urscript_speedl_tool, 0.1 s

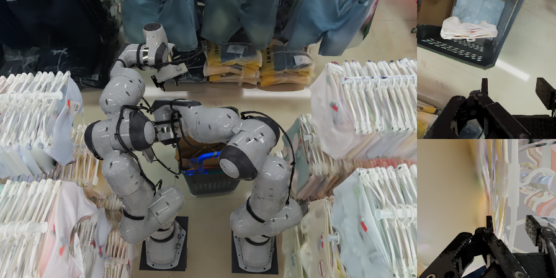R -426 1064 576, -99 5 -16, -5 -100 0, 46. L -192 1114 895, 8 100 -5, -89 4 -45, 63. Camera 1983, -1 88 48, 100 1 0

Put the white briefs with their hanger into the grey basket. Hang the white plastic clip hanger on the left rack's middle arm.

speedl(in_tool([0.003, 0.037, -0.107, 0.00, 0.00, 0.00]), a=5) # right
rq_move(123) # right
speedl(in_tool([0.000, 0.000, 0.000, 0.00, 0.00, 0.00]), a=5) # left
rq_move(72) # left
